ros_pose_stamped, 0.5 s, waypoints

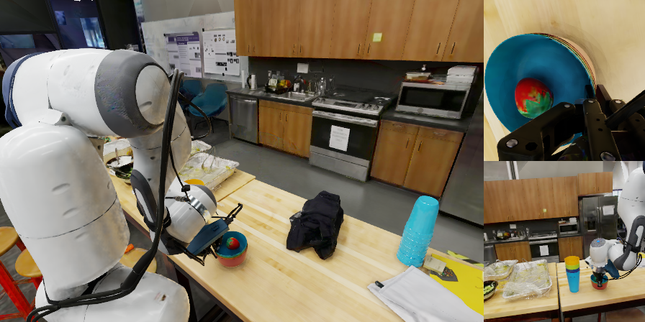R 362 104 50, 28 -19 -94, -82 46 -34, 8. Camera -103 -337 706, 74 50 -45, 53 -84 -6
pose: {position: {x: 0.3622, y: 0.1044, z: 0.0501}, orientation: {x: -0.497, y: 0.850, z: -0.155, w: 0.074}}
gripper: {position: 0.0080}

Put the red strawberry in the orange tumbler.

pose: {position: {x: 0.3731, y: 0.1115, z: 0.0422}, orientation: {x: -0.494, y: 0.853, z: -0.146, w: 0.084}}
gripper: {position: 0.0335}
